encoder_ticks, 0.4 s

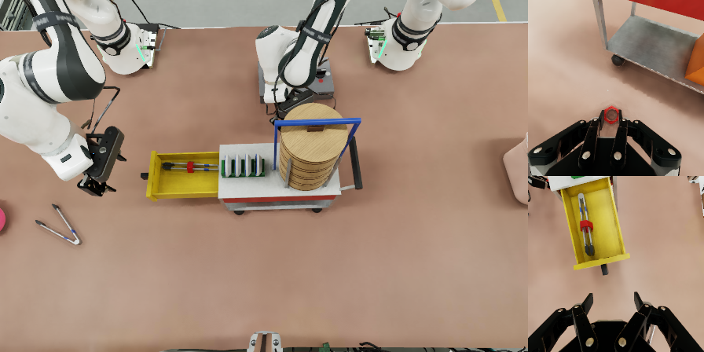R joints 6 7 6 -122 9 132 -73, 553 -381 210, 1 12 -99, 99 -16 0, 85. L joints -72 29 11 -127 45 144 -133, 322 111 17, 41 25 -88, 52 -85 0, 32. Camera 829 27 933, -35 -2 -94, 0 100 -2
2117,2126,2119,660,2145,3545,1216,85,1227,2378,2171,605,2556,3690,533,32

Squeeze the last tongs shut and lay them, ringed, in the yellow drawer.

2088,2185,2075,694,2111,3558,1220,85,1227,2378,2171,605,2556,3690,533,0
